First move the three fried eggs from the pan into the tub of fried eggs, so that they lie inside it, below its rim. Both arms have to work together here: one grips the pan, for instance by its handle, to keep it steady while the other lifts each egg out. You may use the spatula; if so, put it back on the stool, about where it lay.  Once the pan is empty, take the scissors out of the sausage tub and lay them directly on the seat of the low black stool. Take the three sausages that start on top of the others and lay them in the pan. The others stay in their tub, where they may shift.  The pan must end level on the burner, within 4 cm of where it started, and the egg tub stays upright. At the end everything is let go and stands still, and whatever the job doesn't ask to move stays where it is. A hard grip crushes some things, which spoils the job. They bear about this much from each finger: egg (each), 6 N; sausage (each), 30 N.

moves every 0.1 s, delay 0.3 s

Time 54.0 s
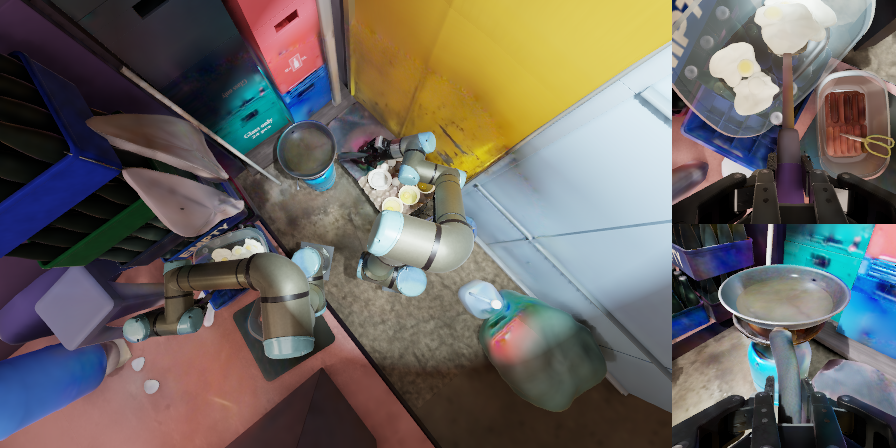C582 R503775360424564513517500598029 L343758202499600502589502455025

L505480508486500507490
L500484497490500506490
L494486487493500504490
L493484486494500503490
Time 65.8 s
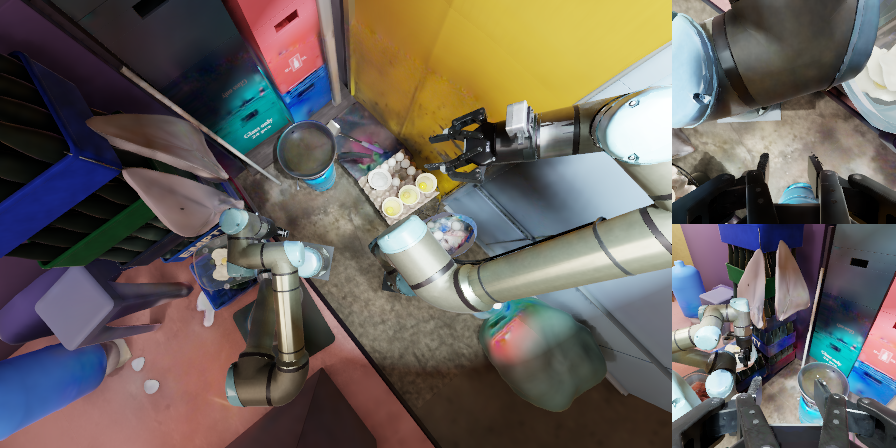C582 R537634304419557509512500599055 L423751270515599497403515519040

L471531437493479496500
L476534436495481495500
L478535436496482495500
L483537436499483497500
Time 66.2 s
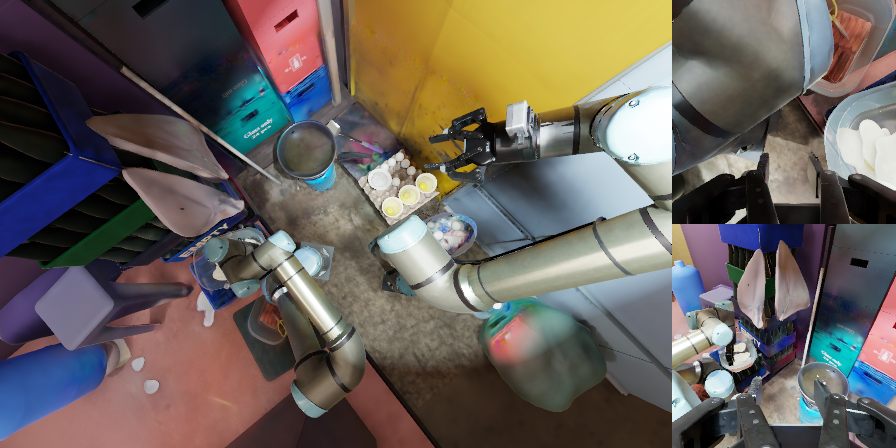C582 R537634304419557509512500599055 L411760247520598494402519489040

L485538437500483498500
L488540437501484501500
L490542437501485502500
L492543438502485505500
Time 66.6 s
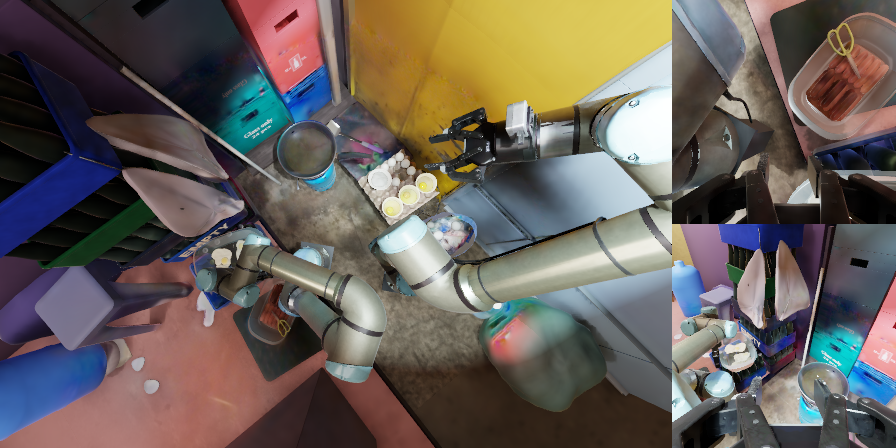C582 R537634304419557509512500599055 L403773224526596495409523467040

L494543438502485507500
L495543438502485510500
L496543438502485511500
L498543438503485513500
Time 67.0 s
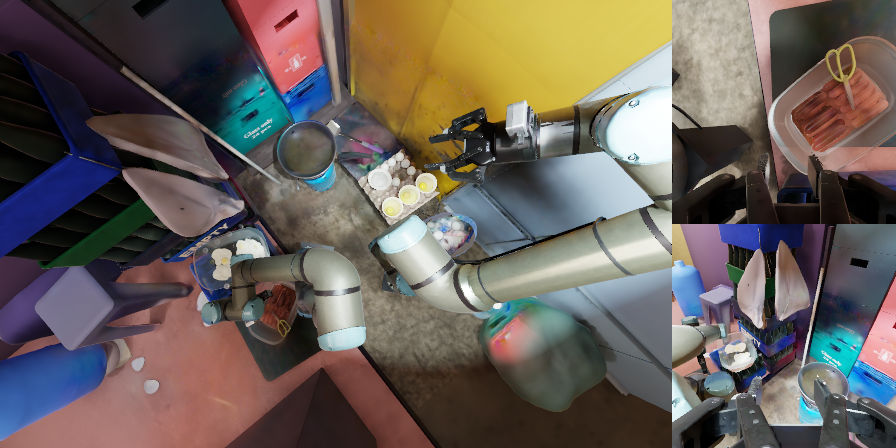C582 R537634304419557509512500599055 L400788201523597502416521450040

L499543438503485514500
L499544441502487515500
L499545446502488514500
L498546466501492510500
